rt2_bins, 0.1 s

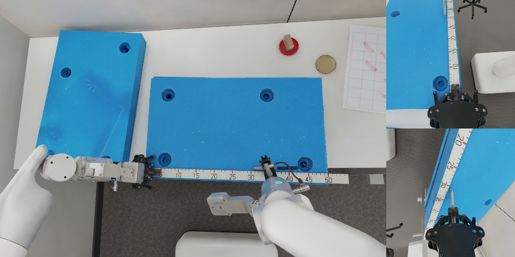R 491 -110 195, 34 -7 -94, 89 36 29, 8. L 485 189 143, -1 -70 -71, -100 3 -1, 2. Camera 460 4 894, 19 11 -98, 0 -99 -11

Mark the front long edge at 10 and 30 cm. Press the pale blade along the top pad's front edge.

0 129 125 133 130 128 125 255 129 128 131 128 128 128 244
